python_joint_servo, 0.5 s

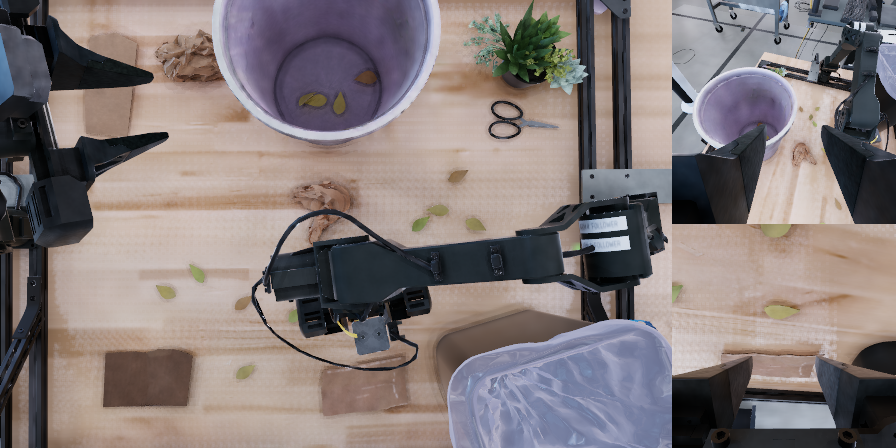R joints 7 124 95 -64 -32 -94, -141 -74 63, -52 -11 -85, 19 -98 1, 53. L joints 14 88 126 -76 1 -3, 84 118 447, 18 -78 -60, -96 -27 6, 43. Camera -12 -25 856, 2 -1 -100, -1 -100 1
right.servo_j([0.124, 2.170, 1.656, -1.109, -0.558, -1.648])
right.gripper.move(0.053)
left.servo_j([0.252, 1.528, 2.203, -1.319, 0.022, -0.058])
left.gripper.move(0.043)

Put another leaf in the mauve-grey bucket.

right.servo_j([0.075, 2.117, 1.602, -1.041, -0.474, -1.456])
right.gripper.move(0.052)
left.gripper.move(0.044)
